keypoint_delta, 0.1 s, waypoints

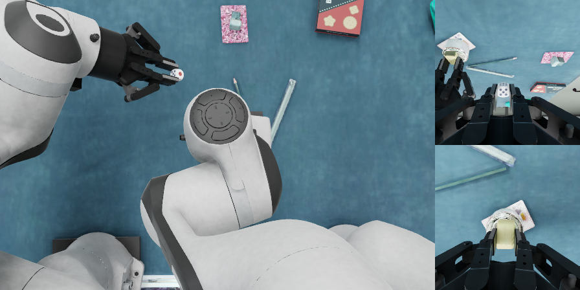R 18 804 101, 0 100 0, 0 0 -100, 23. L -62 702 226, 71 70 0, -1 0 100, 16. Camera 869, 4 99 14, 100 -4 0

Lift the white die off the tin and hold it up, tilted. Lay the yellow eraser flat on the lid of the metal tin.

R501500499502501476502501522 L500500501499501483499501516
